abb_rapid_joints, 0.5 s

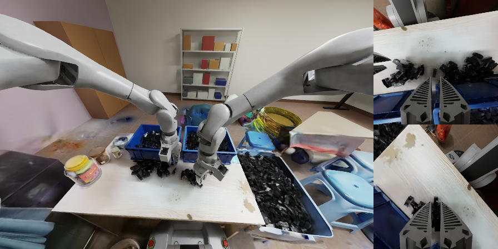R joints 63 -26 -132 -121 -32 36 41, 331 -65 72, 1 1 -100, -71 71 0, 26. L joints -65 30 135 -109 11 -28 -48, 419 98 94, 2 0 -100, 20 98 0, 25. Base. Camera 51 24 643, 81 -1 -59, 0 -100 1
T_ROB_R: MoveAbsJ [62.6,-25.6,-132.5,-120.8,-32.3,36.1,40.5], vmax, fine, tool0;
T_ROB_R: g_MoveTo 26.3;
T_ROB_L: MoveAbsJ [-64.8,30.2,135.4,-108.5,10.7,-27.8,-47.8], vmax, fine, tool0;
T_ROB_L: g_MoveTo 25.3;
Set_base [0.0,0.0,0.0];

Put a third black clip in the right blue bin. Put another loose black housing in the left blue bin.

T_ROB_R: MoveAbsJ [62.2,-24.8,-132.5,-120.1,-32.4,36.4,40.5], vmax, fine, tool0;
T_ROB_R: g_MoveTo 27.1;
T_ROB_L: MoveAbsJ [-62.9,28.9,135.4,-106.9,13.5,-29.5,-46.3], vmax, fine, tool0;
T_ROB_L: g_MoveTo 25.9;
Set_base [-0.3,0.0,0.0];
